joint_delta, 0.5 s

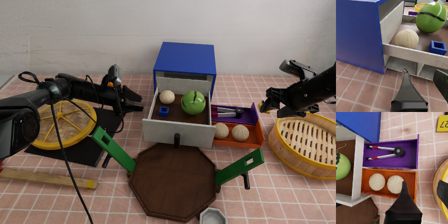R joints -5 102 -77 25 47 -10, 437 -271 135, 42 26 -87, -7 -94 -32, 49. L joints 3 142 -114 -70 74 109, 524 120 89, 17 -89 -41, -98 -19 -1, 43. Camera 15 33 510, 74 -1 -67, -1 -100 1

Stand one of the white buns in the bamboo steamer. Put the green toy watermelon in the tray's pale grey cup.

R547518488451511418513 L430383502586438340533
